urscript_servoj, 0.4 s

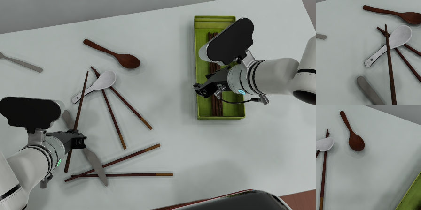R joints 30 87 -123 -104 40 67 29, 404 -150 117, 44 23 -87, 45 -89 0, 31. L joints -31 -83 143 108 -25 -59 -58, 366 166 81, 48 -16 -87, -33 -94 -1, 6. Camera 110 33 781, 37 -9 -92, -24 -97 0
servoj([0.5233, 1.5139, -2.1539, -1.8192, 0.6923, 1.1613, 0.5083]) # right
rq_move(127) # right
servoj([-0.5423, -1.4401, 2.4919, 1.8868, -0.4420, -1.0358, -1.0124]) # left
rq_move(232) # left

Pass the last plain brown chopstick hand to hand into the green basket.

servoj([0.5597, 1.3829, -2.1672, -1.7733, 1.0088, 1.0198, 0.1122]) # right
rq_move(123) # right
servoj([-0.6519, -1.3400, 2.5676, 1.8532, -0.6495, -0.8189, -0.7375]) # left
rq_move(255) # left
